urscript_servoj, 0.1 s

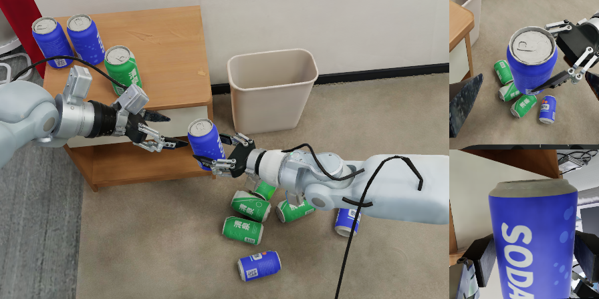R joints 27 37 -96 104 -95 -18 -3, 554 -35 413, 60 74 -31, -75 65 9, 65. L joints 133 49 -79 -83 -99 14 42, 553 18 492, 10 -81 -58, -90 -32 30, 95. Camera 86 1 1193, 50 -9 -86, -17 -98 0
servoj([0.4708, 0.6543, -1.6796, 1.8109, -1.6606, -0.3082, -0.0436]) # right
rq_move(92) # right
servoj([2.3172, 0.8490, -1.3818, -1.4501, -1.7202, 0.2492, 0.7367]) # left
rq_move(17) # left

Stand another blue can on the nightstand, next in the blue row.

servoj([0.4760, 0.6540, -1.6760, 1.8147, -1.6617, -0.3088, -0.0445]) # right
rq_move(196) # right
rq_move(15) # left
